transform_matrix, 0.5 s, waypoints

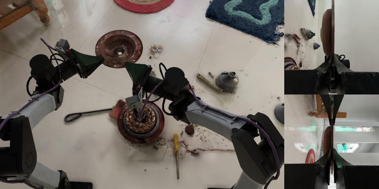R 391 89 253, 34 94 1, -2 0 100, 4. L 419 189 254, 66 -75 1, -2 0 100, 4. Camera -30 12 850, 46 3 -88, 4 -100 -1
right matrix: -0.939 -0.018 0.344 0.391 0.344 -0.001 0.939 0.089 -0.016 1.000 0.007 0.253; gripper: 0.004
left matrix: 0.753 -0.021 0.657 0.419 0.657 -0.001 -0.754 0.189 0.017 1.000 0.014 0.254; gripper: 0.004

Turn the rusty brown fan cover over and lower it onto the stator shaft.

right matrix: -0.934 -0.087 0.347 0.389 0.352 -0.046 0.935 0.086 -0.065 0.995 0.073 0.281; gripper: 0.000
left matrix: 0.758 0.056 0.649 0.419 0.650 0.000 -0.760 0.187 -0.043 0.998 -0.036 0.231; gripper: 0.043
